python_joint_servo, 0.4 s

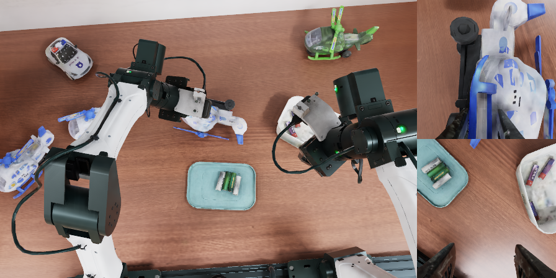R joints 7 75 79 -80 -10 -28, 242 -183 245, 21 20 -96, 60 -80 -3, 45. L joints -14 116 88 -42 35 92, 413 41 116, 12 -63 -77, -90 26 -35, 19. Camera 54 33 900, 32 -2 -95, -6 -100 0
right.servo_j([0.125, 1.303, 1.384, -1.405, -0.176, -0.484])
right.gripper.move(0.045)
left.servo_j([-0.252, 2.027, 1.535, -0.736, 0.616, 1.606])
left.gripper.move(0.019)

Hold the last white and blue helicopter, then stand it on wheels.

right.gripper.move(0.046)
left.servo_j([-0.257, 2.057, 1.528, -0.735, 0.603, 1.570])
left.gripper.move(0.000)
